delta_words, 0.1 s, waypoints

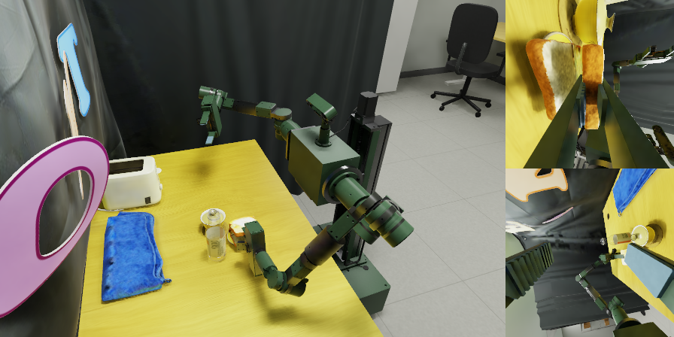R -177 630 1167, -10 11 -99, 14 99 10, 86. L -23 849 857, -29 27 92, -9 -96 26, 11. Base. Head 0 32. Camera 922, 0 56 83, 100 0 0

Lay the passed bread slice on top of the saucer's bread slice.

R left 1 tipaway 1 open 1 L left 2 down 6 away 1 tipaway 0 close 1 B500500500 E500499
